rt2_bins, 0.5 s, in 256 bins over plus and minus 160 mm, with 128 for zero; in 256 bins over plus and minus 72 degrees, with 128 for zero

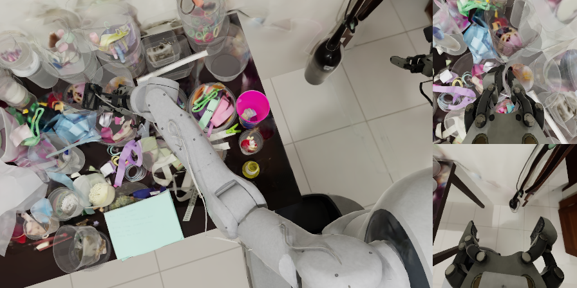R 460 -246 202, 80 11 -59, 15 -99 2, 121. L 539 628 145, 40 66 -63, 91 -37 18, 5. Camera 149 398 1029, 21 -5 -98, -24 -97 0

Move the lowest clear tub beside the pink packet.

0 128 128 128 128 128 128 0 133 125 162 128 128 128 255
